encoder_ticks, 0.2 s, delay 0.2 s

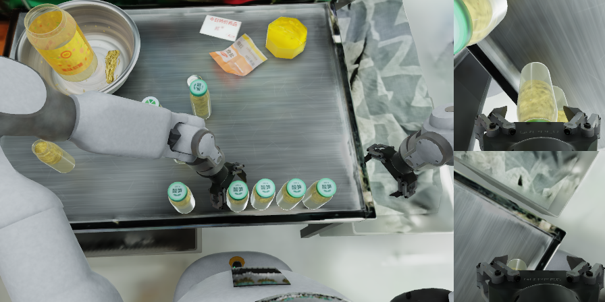R joints 91 47 -155 126 -154 0 41, 303 -341 210, 0 0 -100, -87 -49 0, 93. L joints 138 66 -64 -110 124 -4 -27, 295 7 106, -23 -37 -90, 86 -51 0, 89. Camera 96 43 1015, 34 -1 -94, -4 -100 0
3083,2586,281,3478,298,2044,2516,93,3619,2794,1324,799,3456,1997,1742,89

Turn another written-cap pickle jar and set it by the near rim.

3083,2586,281,3478,298,2044,2516,94,3451,2715,1322,714,3338,1873,1710,89
